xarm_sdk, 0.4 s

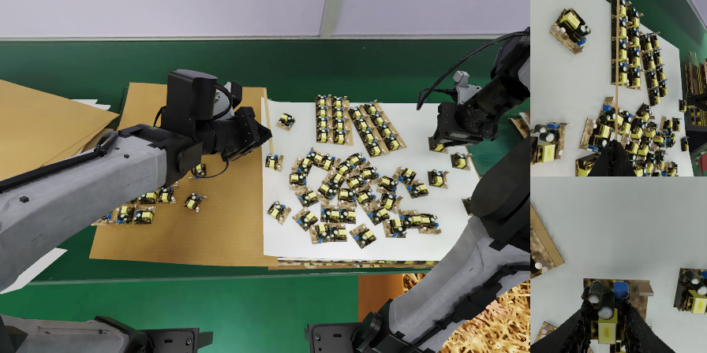R 385 -424 63, 16 -2 -99, -23 -97 -1, 23. L 378 -34 108, 46 -72 -52, -9 -62 78, 1. Camera 45 -18 523, 49 -2 -87, -3 -100 1
right.set_servo_cartesian([385.3, -423.6, 62.7, -179.2, -9.4, -13.4])
right.set_gripper_position(208)
left.set_servo_cartesian([378.3, -34.0, 108.4, 123.5, -20.5, 19.5])
left.set_gripper_position(12)

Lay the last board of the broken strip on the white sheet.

right.set_servo_cartesian([375.5, -430.1, 46.9, -179.7, -7.0, -14.3])
right.set_gripper_position(0)
left.set_servo_cartesian([406.6, 18.8, 75.2, 135.2, -18.1, 14.0])
left.set_gripper_position(0)
